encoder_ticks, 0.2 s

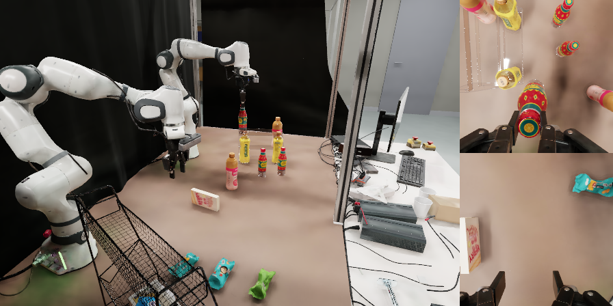R joints -5 -31 44 -140 22 115 38, 304 -237 271, 0 -1 -100, -25 -97 1, 60. L joints -1 -29 -9 -127 -5 102 -23, 410 442 411, 5 -3 -100, 27 -96 5, 27. Camera 810 -1182 805, -26 88 -39, 96 28 0
1997,1692,2550,451,2299,3355,2481,60,2033,1722,1949,604,1992,3206,1785,27

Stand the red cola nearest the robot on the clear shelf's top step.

1997,1692,2550,451,2299,3355,2481,60,2075,1830,2006,736,2042,3146,1864,0
